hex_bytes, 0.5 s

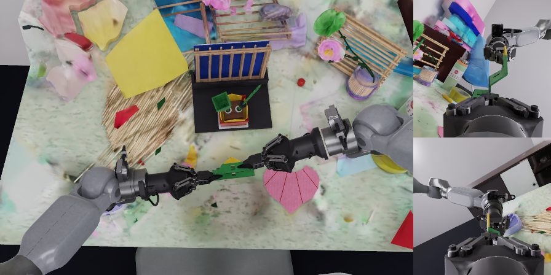R 77 1059 247, -93 30 -22, -4 50 87, 2. L 30 1126 238, 99 -8 11, 6 -51 -86, 2. Camera 1326, 0 96 28, 100 0 0

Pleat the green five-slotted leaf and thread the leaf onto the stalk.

6F77F3844800800800FFF7F27F77F88087FA7FBFFF
